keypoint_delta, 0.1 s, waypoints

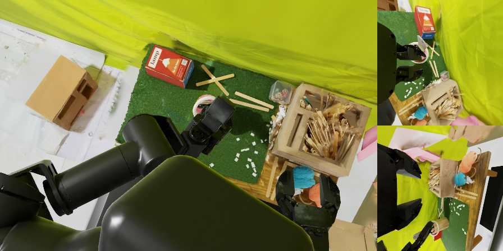R 280 1007 29, 14 58 80, -99 0 17, 67. L 78 1077 179, 35 82 45, 78 1 -62, 14. Camera 1212, 0 99 14, 100 0 0

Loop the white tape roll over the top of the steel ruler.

R501501499503498502493498502 L500500500501500498501500498
